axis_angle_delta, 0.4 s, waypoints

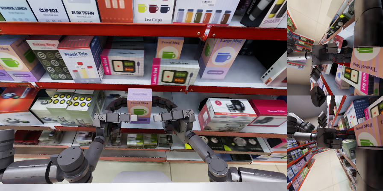R 373 -62 23, -18 98 10, -43 -17 89, 162, tips -101 4 163, -216 -171 105, -197 -199 103, -51 -80 42, -35 -101 42. L 372 41 23, 1 -100 -1, 51 1 -86, 168, tips -105 4 160, -209 189 97, -186 213 96, -47 84 40, -29 104 39. Base. Camera 35 -1 560, 66 -2 -75, -1 -100 1

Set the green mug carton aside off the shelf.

right position: 1.1 -1.6 -6.5; rotation: -0.85 0.53 -0.03 0.7; thumb: 0.0 0.0 0.0; index: 0.0 0.0 0.0; middle: 0.0 0.0 0.0; ring: 0.0 0.0 0.0; little: 0.0 0.0 0.0
left position: 0.8 -1.5 -6.6; rotation: 0.47 0.80 -0.36 0.9; thumb: 0.0 0.0 0.0; index: 0.0 0.0 0.1; middle: 0.0 0.0 0.1; ring: 0.0 0.0 0.0; little: 0.0 0.0 0.0
base: 0.0 0.0 0.0
